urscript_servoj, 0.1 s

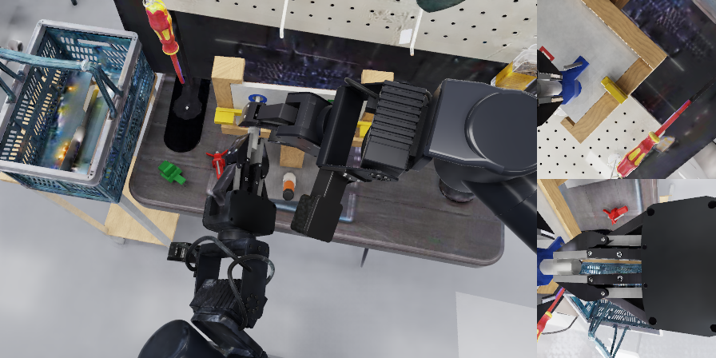R joints -64 -23 71 -82 38 -31 40, 494 110 309, 21 70 -68, -7 70 71, 51. L joints 5 20 -40 -125 149 -47 -28, 465 121 294, 100 10 0, -7 70 71, 15. Camera 231 46 857, 32 7 -94, 21 -98 0
servoj([-1.1144, -0.4059, 1.2406, -1.4304, 0.6639, -0.5380, 0.6925]) # right
rq_move(133) # right
servoj([0.0903, 0.3405, -0.7035, -2.1879, 2.6020, -0.8247, -0.4959]) # left
rq_move(219) # left

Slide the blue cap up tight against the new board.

servoj([-1.1135, -0.3792, 1.2507, -1.3970, 0.6765, -0.5369, 0.6781]) # right
rq_move(132) # right
servoj([0.0907, 0.3440, -0.7060, -2.1936, 2.6021, -0.8264, -0.4977]) # left
rq_move(255) # left
